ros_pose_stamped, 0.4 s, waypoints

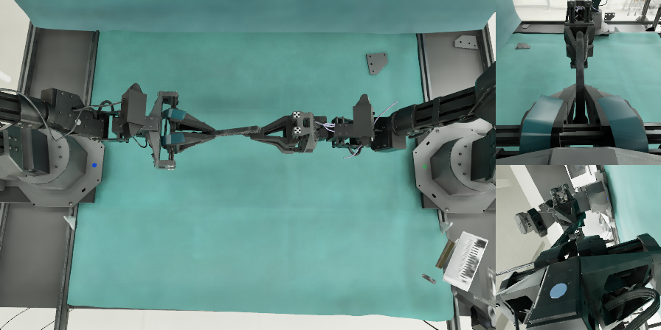R 42 4 143, -1 100 -1, -1 -1 -100, 0. L 41 106 153, 1 -98 -19, -100 -1 1, 7. Camera -159 24 784, 21 0 -98, 1 -100 0
right_pose: {position: {x: 0.0417, y: 0.0043, z: 0.1428}, orientation: {x: -0.711, y: -0.002, z: 0.008, w: 0.703}}
right_gripper: {position: 0.0004}
left_pose: {position: {x: 0.0411, y: 0.1057, z: 0.1525}, orientation: {x: 0.551, y: -0.539, z: 0.449, w: 0.452}}
left_gripper: {position: 0.0072}

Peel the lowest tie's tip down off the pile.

right_pose: {position: {x: 0.0411, y: 0.0118, z: 0.1211}, orientation: {x: -0.712, y: -0.001, z: 0.007, w: 0.702}}
right_gripper: {position: 0.0000}
left_gripper: {position: 0.0000}
